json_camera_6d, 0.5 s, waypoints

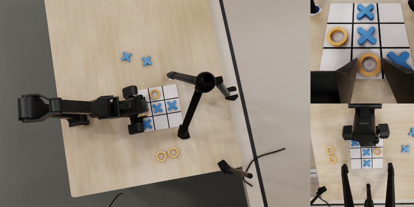R -49 29 1372, 56 3 83, 17 97 -15, 37. Camera 1382, 0 -15 -99
{"arm": {"position": [-0.049, 0.029, 1.372], "rotation": [0.811, -0.224, -0.540, 0.167, 0.974, -0.153], "gripper": 0.037}}

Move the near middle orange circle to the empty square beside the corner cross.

{"arm": {"position": [-0.014, 0.048, 1.339], "rotation": [0.811, -0.220, -0.542, 0.167, 0.975, -0.145], "gripper": 0.024}}
